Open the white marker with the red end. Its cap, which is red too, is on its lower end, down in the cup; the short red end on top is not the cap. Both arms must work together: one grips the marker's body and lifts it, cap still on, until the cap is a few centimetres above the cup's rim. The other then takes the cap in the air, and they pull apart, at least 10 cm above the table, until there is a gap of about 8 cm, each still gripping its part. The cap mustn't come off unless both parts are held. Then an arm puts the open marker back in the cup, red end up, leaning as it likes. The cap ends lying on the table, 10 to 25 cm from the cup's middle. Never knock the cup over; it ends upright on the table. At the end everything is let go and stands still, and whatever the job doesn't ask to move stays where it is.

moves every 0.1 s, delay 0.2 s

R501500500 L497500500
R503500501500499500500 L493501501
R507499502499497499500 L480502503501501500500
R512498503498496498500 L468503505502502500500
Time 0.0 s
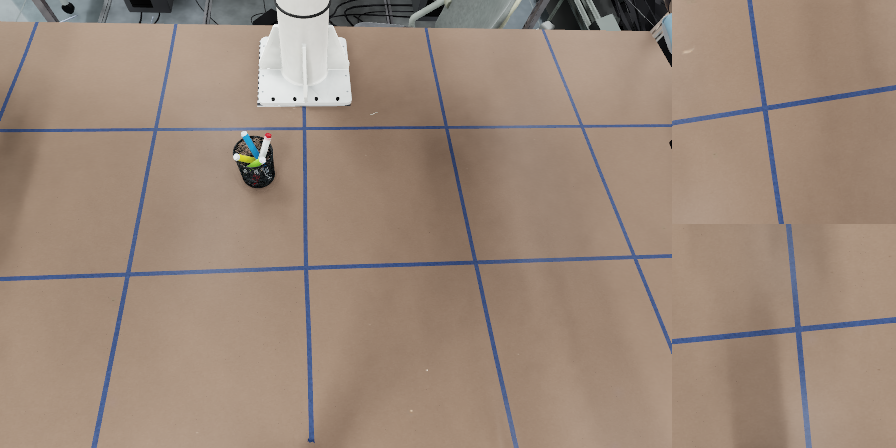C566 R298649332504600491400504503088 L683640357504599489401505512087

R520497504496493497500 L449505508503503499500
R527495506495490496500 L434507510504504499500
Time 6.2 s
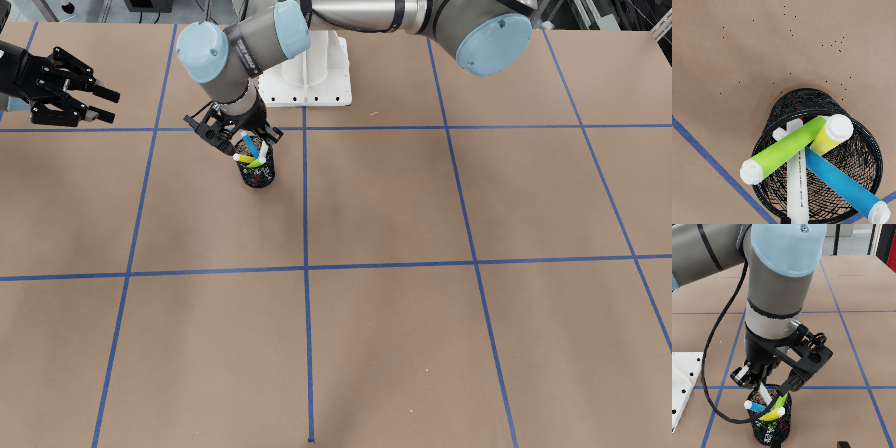C566 R418628361582558504505500400043 L474677385517596523420499560016

R502501500 L502497502500500500484
R503502500 L503494503
R508505500 L507484508
R513508500 L511474512
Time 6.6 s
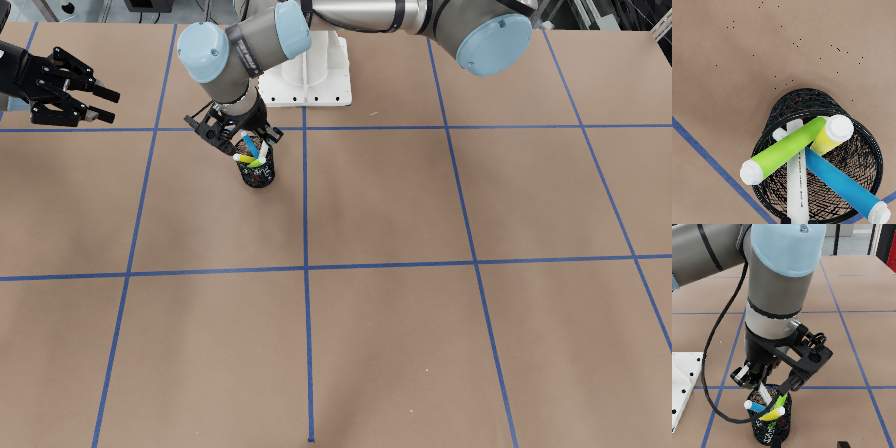C566 R418628361582558504505500400043 L474677385516596523420499560016

R521512499 L515463517
R528516499 L518456520
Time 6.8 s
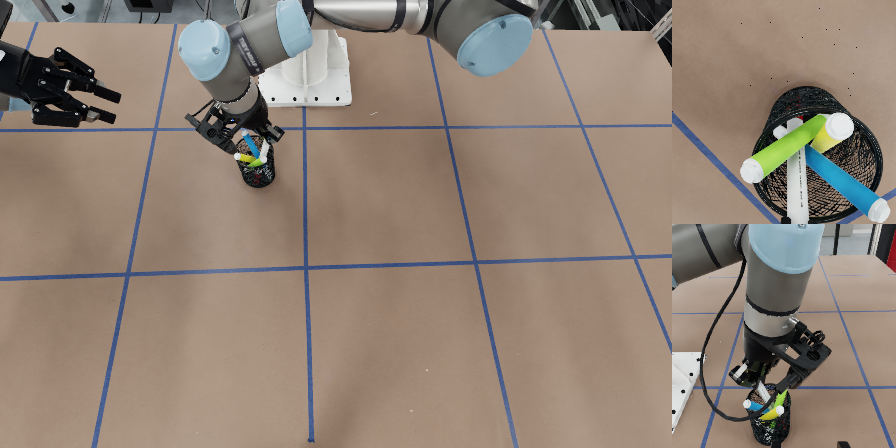C566 R419629361582558504505500400043 L475674386517596523420499560016

R538522498 L521449522
R545527498 L523445523501501501490
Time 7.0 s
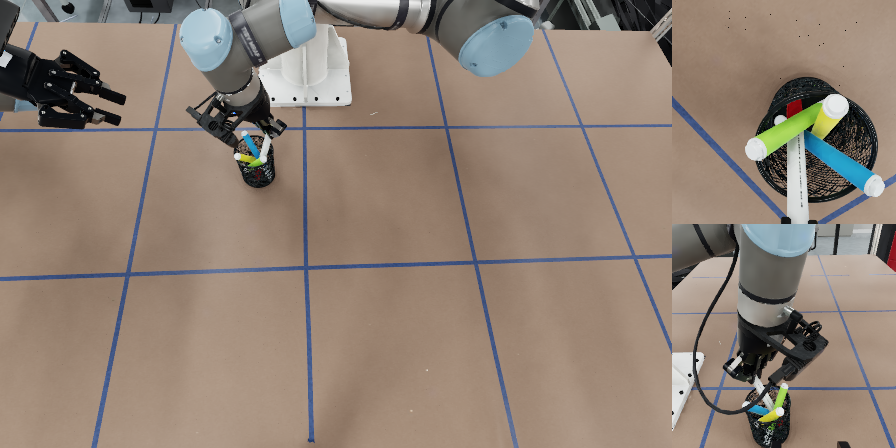C566 R422631361582558504505500400043 L477669388517596523420499560016

R552531498 L525440510504505507490
R557534498 L526437497508510513490
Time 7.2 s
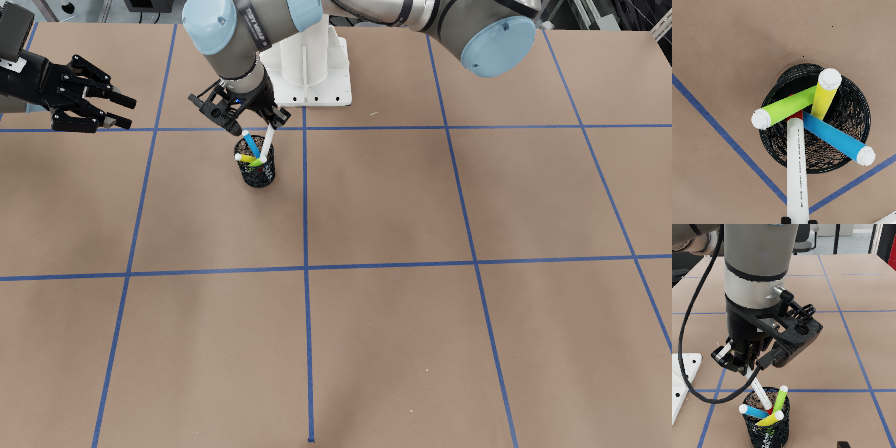C566 R426633361582558504505500400043 L479665390517596523420499560016

R558534498 L526442474512515521490
R558534498 L525448455515519526490
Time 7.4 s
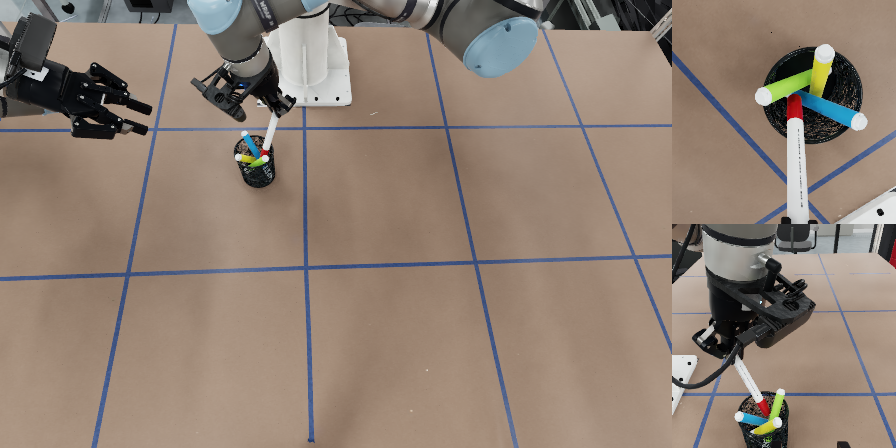C566 R434638361582558504505500400043 L483656392513596526422494562016

R553531499 L520462439516521528490
R548528499 L516474427516522530490
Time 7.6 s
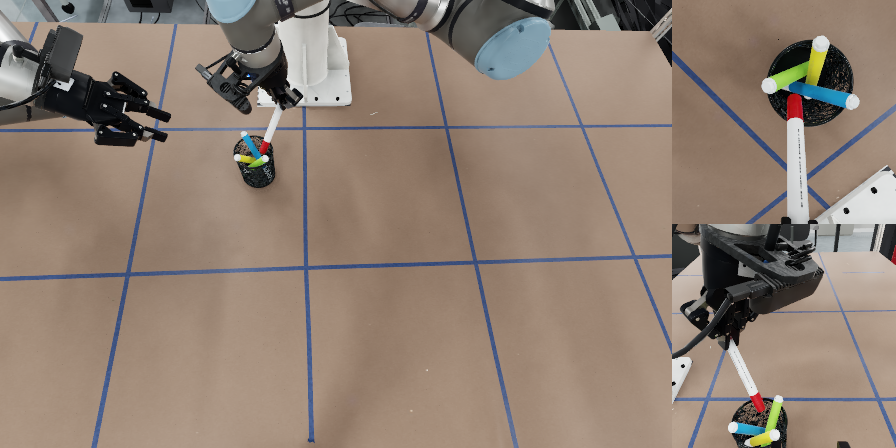C566 R440642360582558504505500400043 L486650387506595531428482567016

R539523499 L513484428514519527490
R532519499 L511490432512517524490
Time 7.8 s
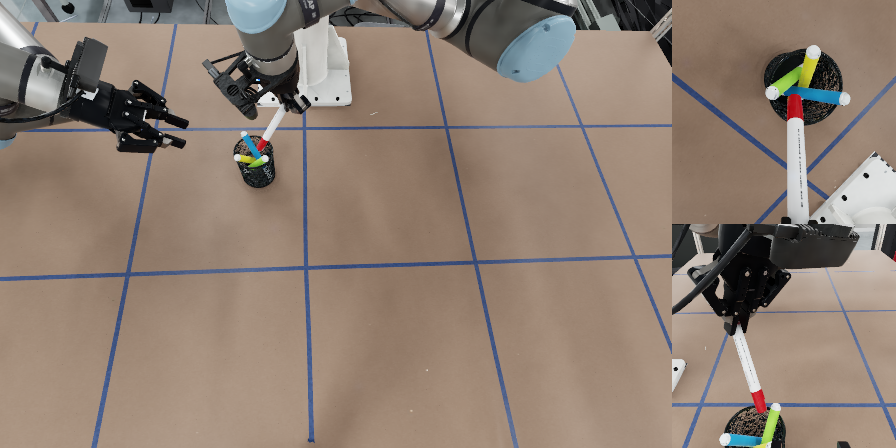C566 R445645360582558504505500400043 L487647382499593536435472571016

R523514500 L508494447509512518490
R517510500 L506495461506509513490
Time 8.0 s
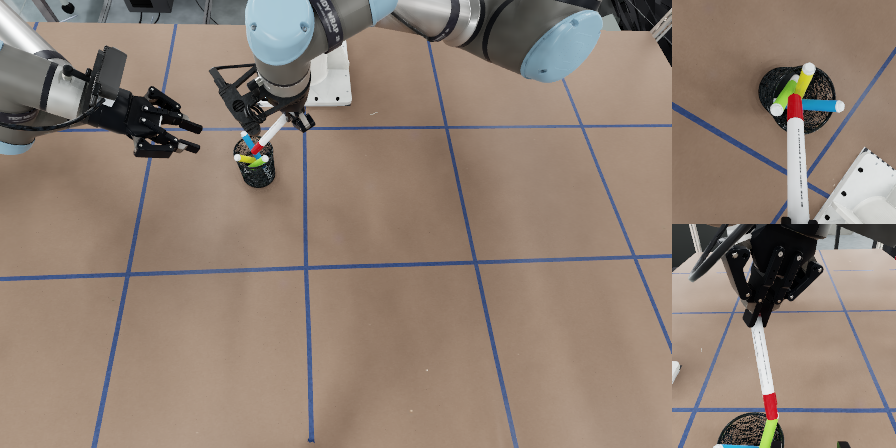C566 R450648360582558504505500400043 L489646371491590543447459574016

R511506500 L503496475504505508490
R506503500 L501496485502503505490
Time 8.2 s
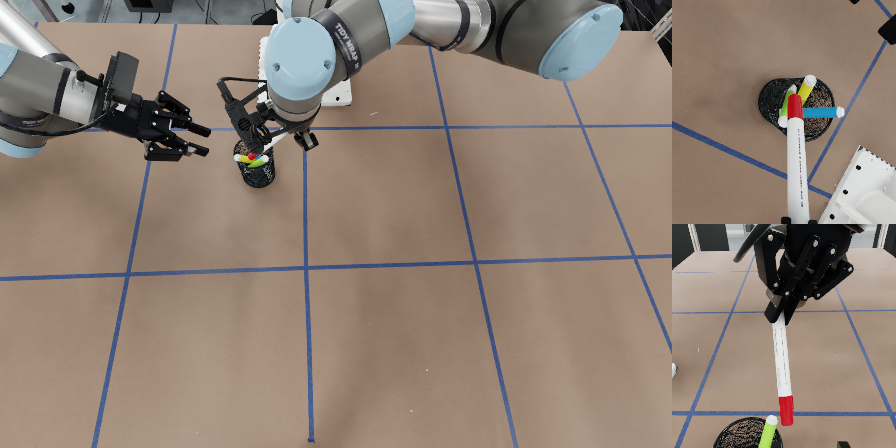C566 R452649360582558504505500400043 L490646367488588546451455575016

R504501500 L500496491501502503490
R502501500 L499497495
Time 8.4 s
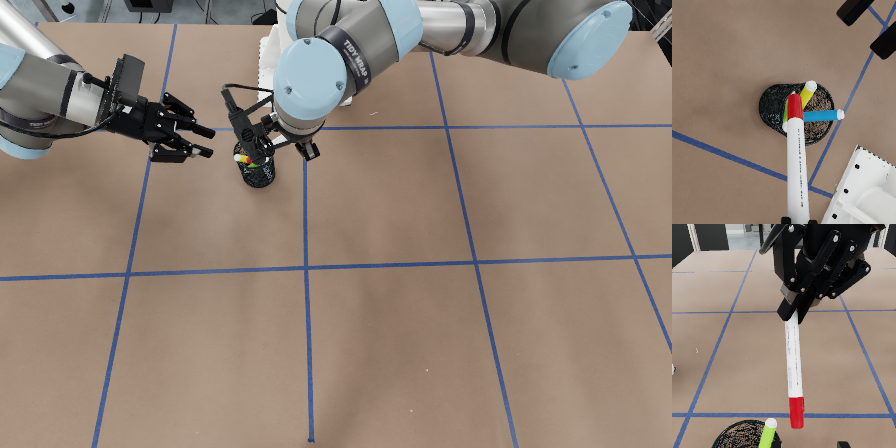C566 R453650360582558504505500400043 L491645364486587548454452575016

L499497496
L499497497
